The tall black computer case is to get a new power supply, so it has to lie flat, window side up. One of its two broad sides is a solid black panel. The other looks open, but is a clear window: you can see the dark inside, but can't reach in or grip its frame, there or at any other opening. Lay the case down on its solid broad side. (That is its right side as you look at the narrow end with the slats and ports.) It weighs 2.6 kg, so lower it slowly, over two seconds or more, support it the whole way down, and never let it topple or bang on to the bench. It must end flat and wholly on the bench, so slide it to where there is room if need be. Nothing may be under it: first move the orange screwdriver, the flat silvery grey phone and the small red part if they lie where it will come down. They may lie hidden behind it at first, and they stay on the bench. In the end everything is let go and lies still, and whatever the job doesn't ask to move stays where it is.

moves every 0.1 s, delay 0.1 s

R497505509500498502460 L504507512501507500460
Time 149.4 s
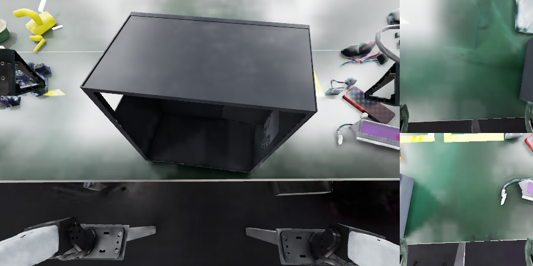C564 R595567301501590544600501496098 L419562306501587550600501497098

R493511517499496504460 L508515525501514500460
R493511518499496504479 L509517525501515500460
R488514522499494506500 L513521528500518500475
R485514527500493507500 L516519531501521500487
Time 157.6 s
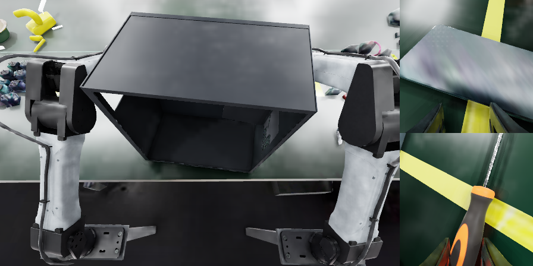C564 R541636355440578518577551539027 L484636367575565514522495403039

R503504499499500498492 L436534499495497510500
R503504499499500498492 L449533497495497510500
R503504499500500498495 L450533498495496509500
R503504499500500498495 L450533496494495508500
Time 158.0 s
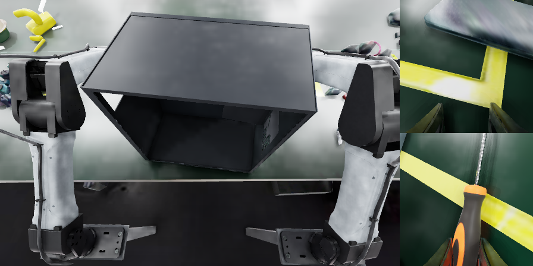C564 R541636355439578518577551538023 L470637368573566515524496403039

R503500499499500498506 L444532495494493508500
R504496499 L439532494494490508500
R505487501 L437532490493489508500
R506478502 L438531485491489508500
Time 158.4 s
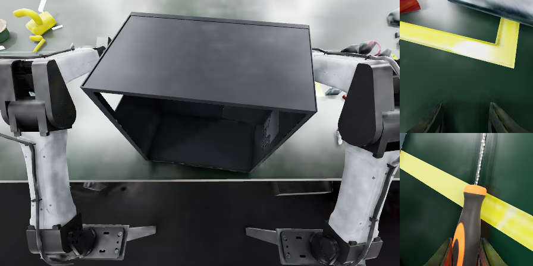C564 R541636354440578517577551538023 L459637370573565519528497404039

R504478505 L449531485491491509500
R503469509505499501500 L448531484491490510500
R503459511507499502500 L446530482491490510500
R503455513508499502500 L443530481490489510500
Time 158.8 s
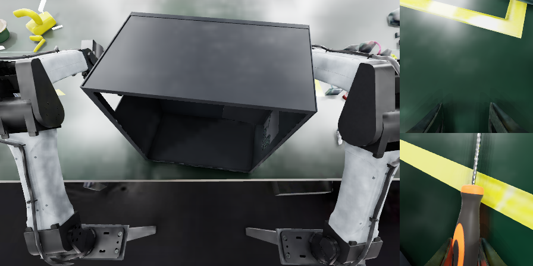C564 R542635351443581511579551534023 L448637370573564524533497406039

R504453515509499503500 L442529482491489510500
R503457515510499503500 L449529481490490510500
R503462515510500504500 L457529481490491509500
R503465513509500504500 L475520485492495506500
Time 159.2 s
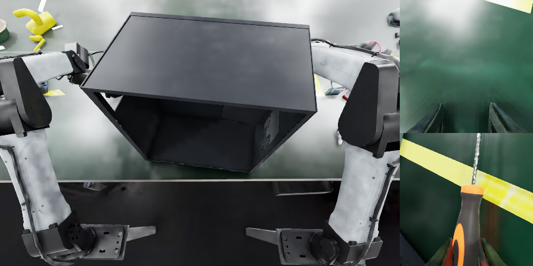C564 R543632352443582510579550534023 L438637369571564529539498408039

R503465513509500504500 L488512489495497503500
R503465513509500504500 L496502493497499501500
R503465513509500504500 L499496495499499500500
R502468511509500504500 L499494496500500499500
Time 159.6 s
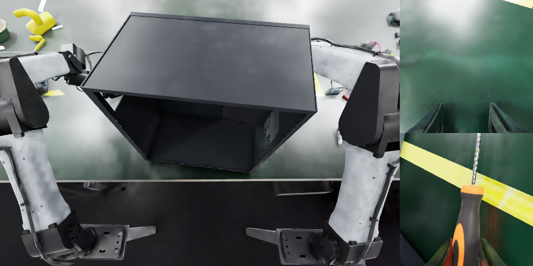C564 R543631353443582512579550535023 L435637369571564530540498408039

R499474507507499503500 L500488496
R497484504504499503500 L500484496
R497495501 L500480498
R498502499 L498477500
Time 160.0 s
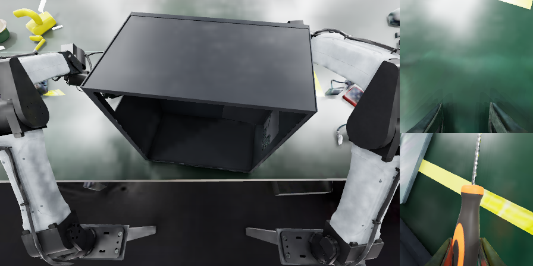C564 R544623356441579518578549538023 L436637368572564529540497408039

R499504499 L497475502
R500504499 L497472504503499501500
R500504499 L498471504503499501500
R500504499 L498470504503499501500
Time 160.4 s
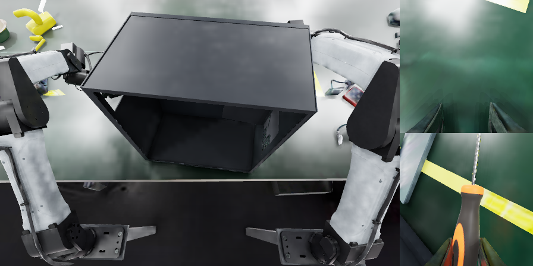C564 R544622355441579517577550539023 L436636368572564528540495408039

R500504499 L498472504503499501500
R500504499 L498474504504499501500
R500504499 L498477503503499501500
R500504499 L499478502503499501500
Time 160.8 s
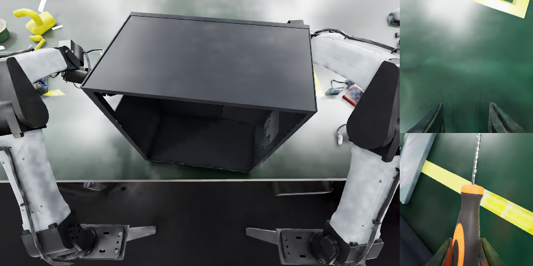C564 R543622356441578518577550539023 L436634368572564528540495408039

R500504499 L499479502503499501500
R500504498 L498479502503499501500
R500504498 L499482501
R500504498 L499490501
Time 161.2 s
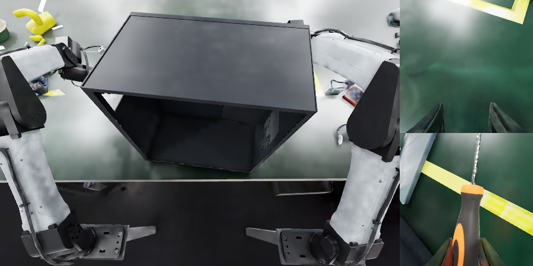C564 R543622356441578518577550539023 L435630369572563530540498408039

R500504498
R500503499 L499503499
R500503499 L499503500
R500503499 L499503500
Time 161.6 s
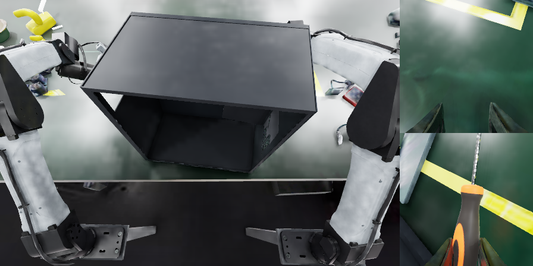C564 R543623356441578518577550539023 L435627369571563530540499408039

R500502499 L499503500
L499503500
L499503500
L500502500
L500502500
L500502500
R516501500500503494500 L510500506499497499513
R531501500501505489500 L521497512499495499513
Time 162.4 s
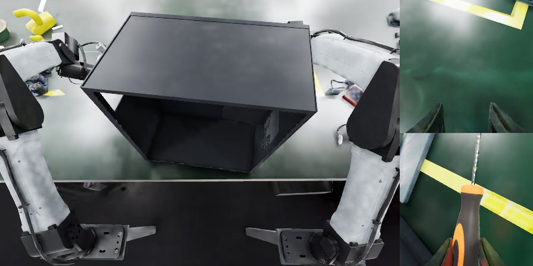C564 R544623355441579517578550538023 L435627369571563531541499409042

R532500500501506489500 L522498510499496499506
R541496501503507486500 L528497509497495499500
R545489502505507484500 L529495512497493499500
R542485502506505484500 L527495512497492499500
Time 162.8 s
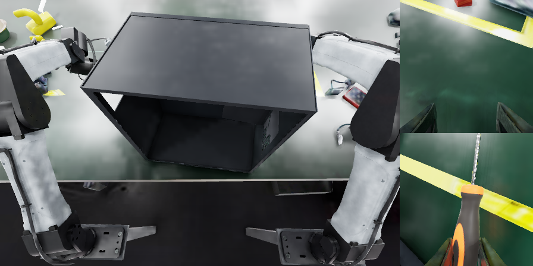C564 R552627355450585519584543532023 L443626375570563534544501410051

R546485502506506483500 L531495512496492498500
R549489501506506482500 L533494514497491498500
R545491500505505483500 L528495513497491499500
R547494500505506482500 L530496513497491499500
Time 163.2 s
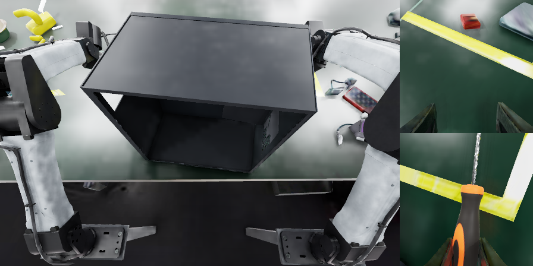C564 R563626355462590523591531528023 L452625379568562538549500413051

R549495501505506481500 L532496516498490499500
R544495502505506482500 L528497516499491499500
R543499503506505483500 L530499517498491499500
R538502502506505484500 L529504517498491500500
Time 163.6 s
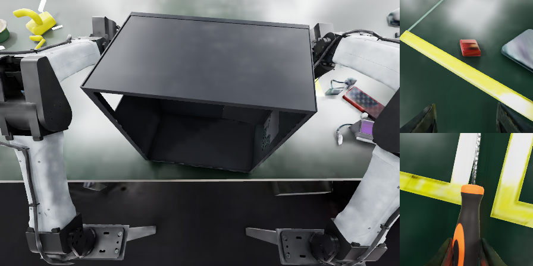C564 R577629355479594526597515521023 L464622384566561543555499417051

R535503500504504486500 L527509517498491500500
R527497500503503489500 L517519511496493500500
R519496502504501492500 L513525508495494500500
R512497503504500494500 L511523509496494501500
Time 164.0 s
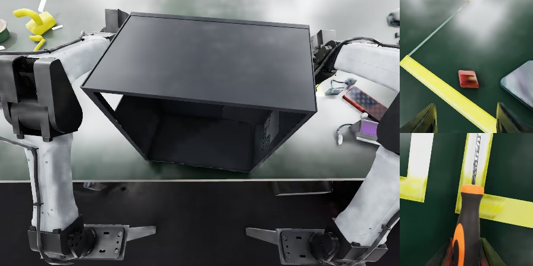C564 R584633354489595529598506517023 L474619388564560548560500420051

R509499501503500495500 L511519510497495501500
R509498501502500496500 L513517509498496501500
R508498501502500496500 L512518507498497501500
R508499501502500496500 L509519506498497501500
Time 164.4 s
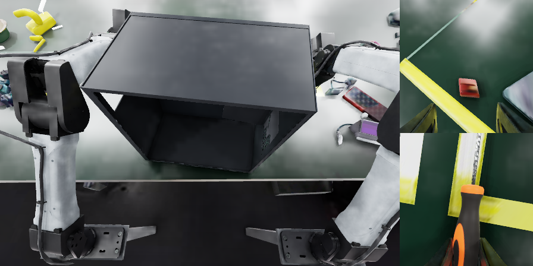C564 R585635354491595530598504517023 L477619390562561549563499422051

R508500501502500496500 L508520506498497501500
R508501501502500496500 L508519506498497501500
R507501501501499497500 L508519506498497501500
R507501501501500497500 L506518505
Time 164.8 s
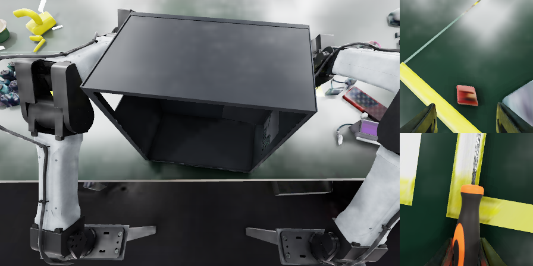C564 R585636354491595530598504517023 L480620391561561551564499423051

R507501501501500497532 L503519504
R507501501501499497532 L501519503
R507501499500500497516 L501519503
R507501499500500497500 L501519502
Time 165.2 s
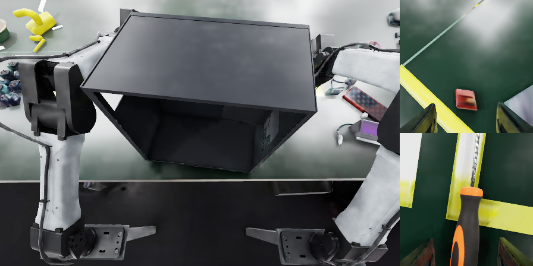C564 R585636355491595531598504517054 L481620392561561551565499424051

R507501499500500497500 L501519502
R507500500500500497500 L501517501
R506500500 L501511500
R504500500 L501503500
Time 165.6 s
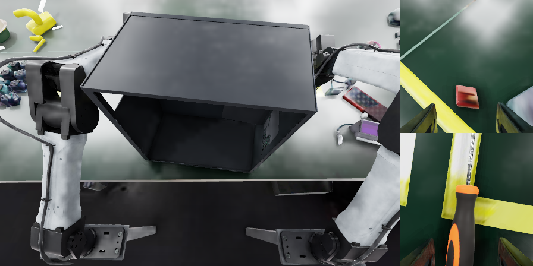C564 R586636355493595531599502517054 L481624392560562550566498425051

L500498501
L500498500
L500498500
hold
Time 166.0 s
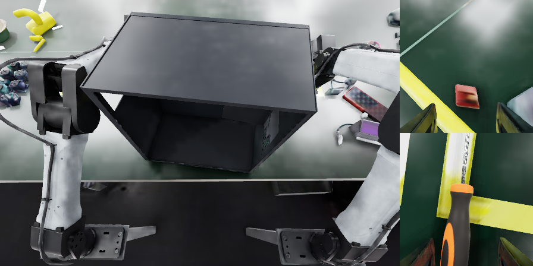C564 R587636355494595531599501517054 L481625392560562551566498425051

L500498500
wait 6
R500485498 L507511505
R500471495 L514523510
R500468497 L514526510
R501452504506500500500 L512536506
R502443506507500500500 L509535507
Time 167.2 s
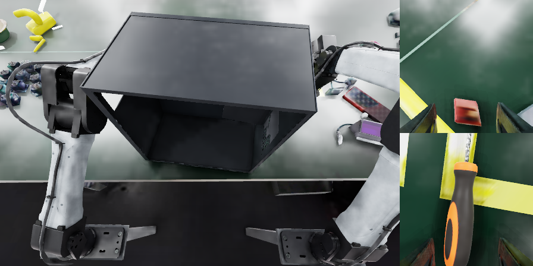C564 R587634351494596526599502517054 L485629395561561551565499424051

R502442505507499500500 L507529508
R501454508507499500500 L504520505499499500495
R500469508506499500500 L502513502499499500495
R499481506504499500500 L500506502500500500492
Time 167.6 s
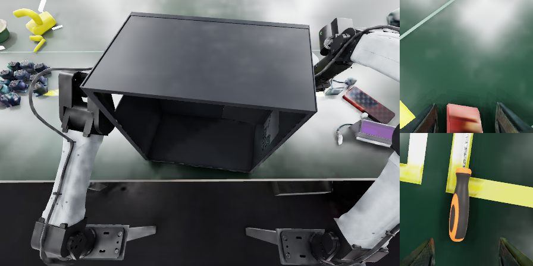C564 R587623351494596528599501517054 L487636397560562550565498424048

R499484505504499500500 L499505501500500500492
R499484505504499500500 L499506501499500500492
R499484505503500500500 L499508500499500501492
R499484505503500500500 L499508499499500501492
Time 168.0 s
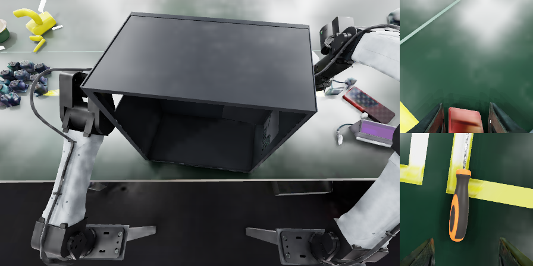C564 R588623351494596528599501517054 L487636398560561551565499424037

R499487505504500500500 L499507498499500500492
R499492502 L499505499499500500492
R499498501 L499505498499500500492
R499502501 L499505498499500501492
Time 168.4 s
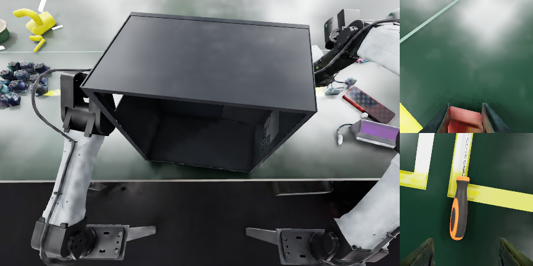C564 R588618352494595532599500517054 L487636398560561551565499424026

R499503501 L499505498499500501492
R499503501 L499505498499500500495
R499503500 L499505498499500500495
R499503500 L499497498498500500506
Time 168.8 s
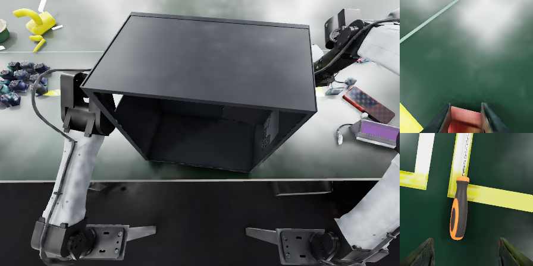C564 R588618352494595532599500517054 L487636398560561551565499424025

R499503500 L499490498
R499503499 L498483498
R499503499 L498478499
R499503499 L497475500
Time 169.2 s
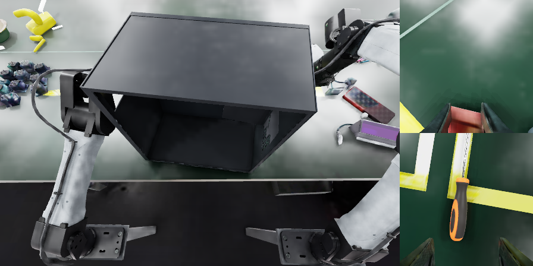C564 R588618352494594532599500517054 L487636397560563550565497424025

R499503499 L497472501
R499503499 L498469501
R499503499 L499466501503500499500
R499503499 L498463501504500499500
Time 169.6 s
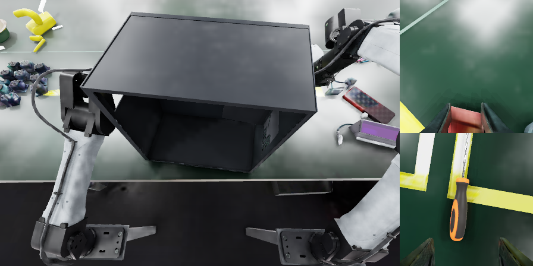C564 R588618352494594532599500517054 L487636396560564549565496424025

R499503499 L498461502504500499500
R500503499 L498461502504500499500
R500503499 L499461503505500499500
R499503499 L500462505506500499500
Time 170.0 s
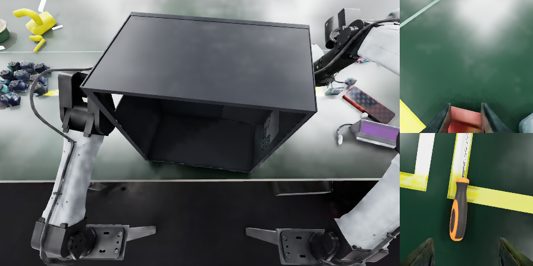C564 R588618352494594532599500517054 L487636395559565547565495425025

R499503499 L500461505506500499500
R500503499 L499461505506500499500
R500503499 L499461505506500499500
R500503499 L500462507507500498500
R500503499 L501466507507500498500
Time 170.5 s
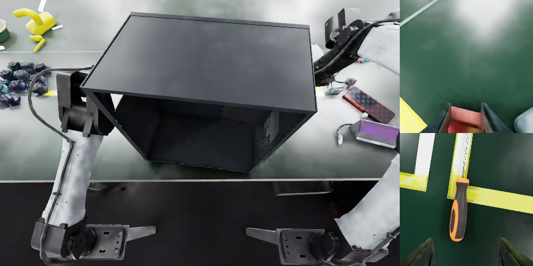C564 R588618352494594532599500517054 L487634395559566547565495425025

R500503499 L501476505505500499500
R499503499 L500490503
R500502499 L499502501
R500502499 L499508499
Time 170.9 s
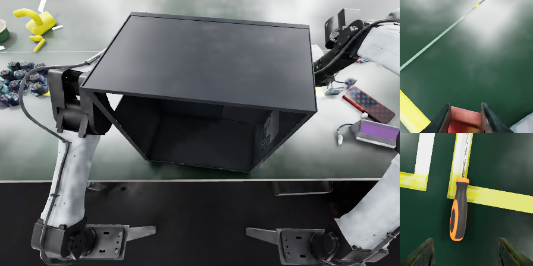C564 R588618352494594532599500517054 L487625397560562551565498424025

L499508499
L499508499
L499508499
L499508499
L499507499
L499507499
L499507499
L499507499
L499507499
L500507499
R501499493504498502495 L485506494
R503499486508496504495 L471505489499498500500
R503493482508496504492 L469499488
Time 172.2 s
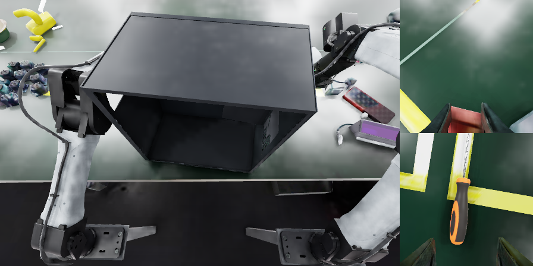C564 R587620352494594533598500517052 L487626396560562551565498424025

R506477485512495503492 L466478491503498499500
R506471489516494503492 L467464492507499498500
R506475485515494504492 L466462489507499498500
R506479483514494504492 L463468487505499498500
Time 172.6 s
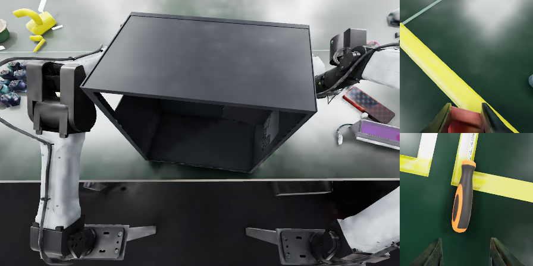C564 R588623345488591541598504521039 L472632391556565551570496428025

R504481483513493504492 L462475486504499498500
R503481483514493504492 L463479485504499498500
R502481489511494502492 L477480489504500498500
R502481489511494502492 L479479487504501499500
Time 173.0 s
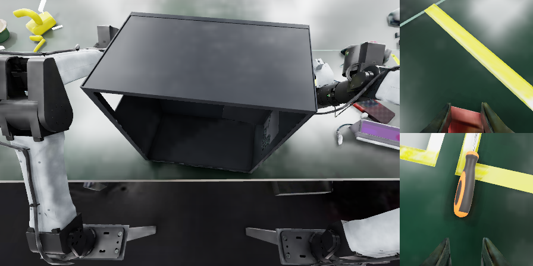C564 R589622340481585549597506525026 L458630387554565554573496432025

R503482490513494503492 L477478484505501499500
R505482485514494503492 L470478480505500499500
R503483489511495502492 L477477488505500498500
R501483489511494502493 L479479484505500498500
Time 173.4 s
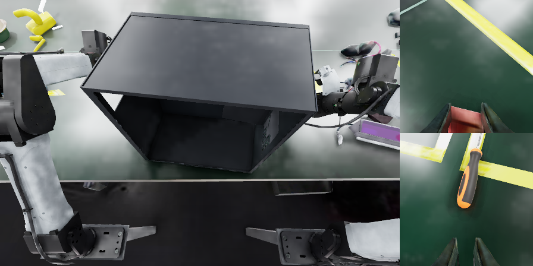C564 R590621335477579556595507529014 L449630381552565555575496434025

R501484489513494503495 L481482478505500499500
R502485485514494503495 L476484471504500499500
R501485489511495502495 L482482482504500499500
R500485489511494502500 L483482480505500499500
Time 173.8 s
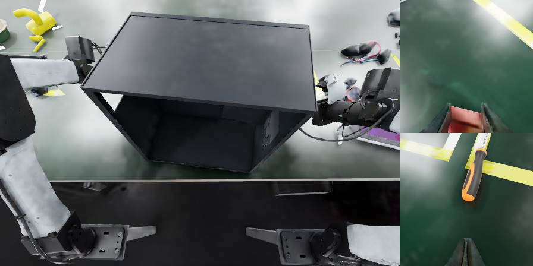C564 R591621331472573562594508533001 L440629374551565557577496436025

R501486488513494503500 L486485474505500499500
R501487483514494503500 L482487465504500499500
R500487487511495502500 L487486477504500499500
R498488487511494502506 L490486476504501499500
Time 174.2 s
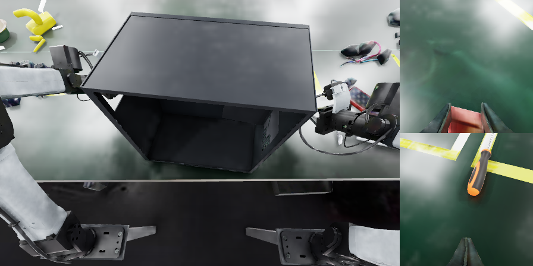C564 R591621327467566567592509537000 L433629365549564559579496438025

R499488486513494502500 L492488471504501499500
R500491481514493503500 L489491462504500499500
R499490487511494502500 L492489475504500499500
R498490487511494502500 L493489474504501499500
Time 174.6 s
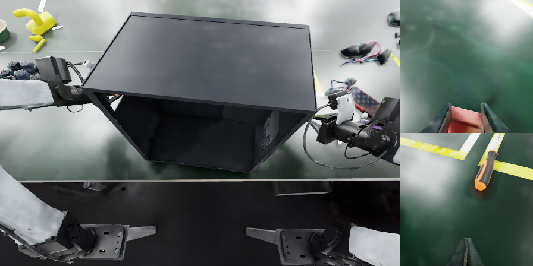C564 R591622322462558572591509541000 L428629355547564560580497440025

R497490486513494502500 L493491470504501499500
R498493481514494502500 L489493462504500499500
R497492486511494502500 L493491475504501499500
R497493485512494502500 L494496476504501499500
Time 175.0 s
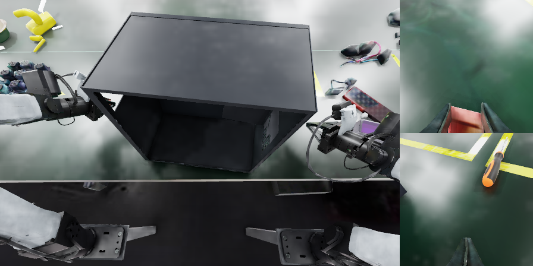C564 R590623317457550575589509545000 L424630345546564561582496443025

R498493483515493502500 L494502472504501499500
R497497481513493503500 L494505469503501499500
R495501477513492504500 L497511480503502499500
R494503473515491505500 L500517491504503499500
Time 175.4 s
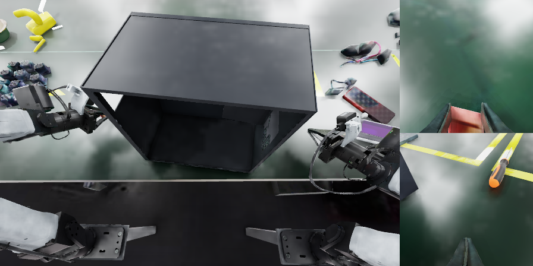C564 R590624312453539579587505549000 L421633336545564563583497444025

R494501479512493504500 L503513496503503499531
R493497488508494503500 L505513493499502497531
R496492496505495501500 L505506495499502497516
R500494498504497500500 L504503497
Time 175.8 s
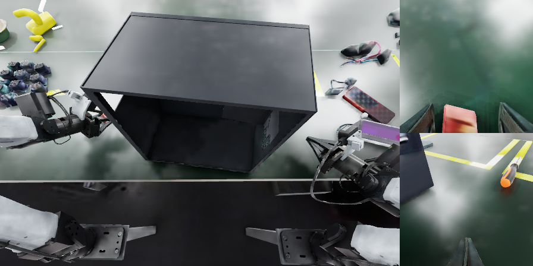C564 R589625306448530580584504553000 L420636335545562564583499444055

R502494499503499499500 L504503497
R503494501503499498500 L504503497
R502495501503499498500 L499489492501503497500
R503495502 L495475487501504497500
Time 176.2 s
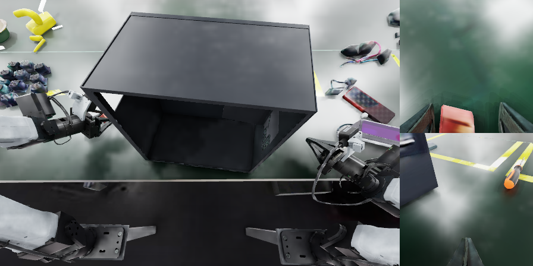C564 R588625305446528579583504555000 L421637334546562564582498443055

R503495503 L493470490503504498500
R503496503 L501461493509508499495
R502496503 L510457492512512498495
R502497502 L523461490514515496492
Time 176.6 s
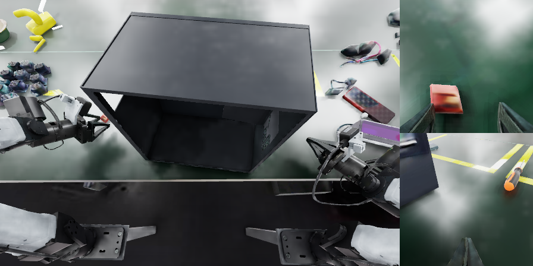C564 R588625305446527579583503556000 L420634328551562560580491441053

R502498502 L532468490516517494492
R501500501 L535479488512515494492
L540486484510516493492
L544485483511517492492
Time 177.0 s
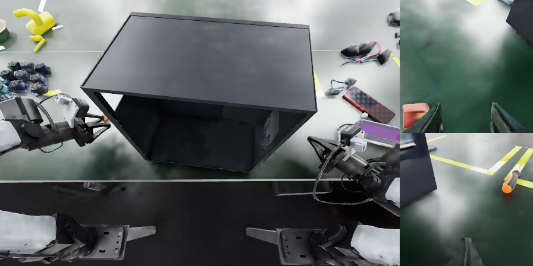C564 R589624306446527580583502556000 L428627323564551557570492429041

L540484485511515493492
L541484483510515492492
L543484483510516492492
L539486483509515492492
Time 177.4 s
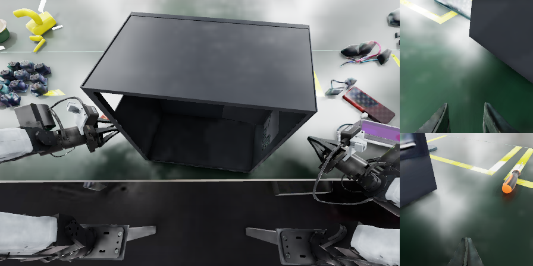C564 R589624306446527580583502556000 L440625318575541551558494419029

L538489485507513492492
L536491488506511493492
L535493488502509494492
L529496489498507494492
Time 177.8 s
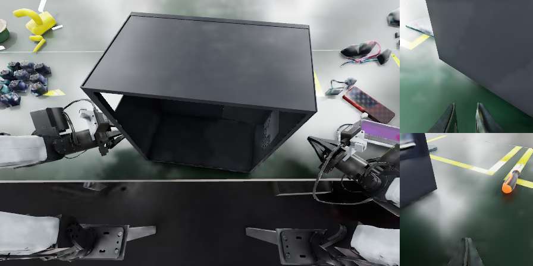C564 R589624306446527580583502556000 L451623314584532544546501411017

L519497492497504495493
L516498495496503496495
L515500495496503496495
L516502495496502497495
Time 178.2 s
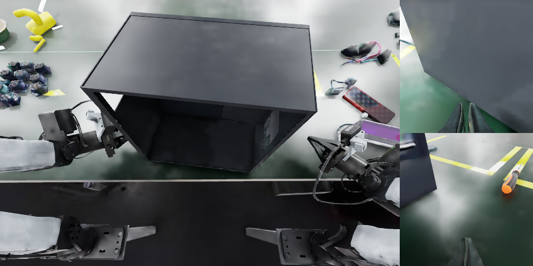C564 R589624306446527580583501556000 L456623312586529541542502409007

L515503495495502497500
L514504495495502497500
L512504497495501498500
L512504497495501498500
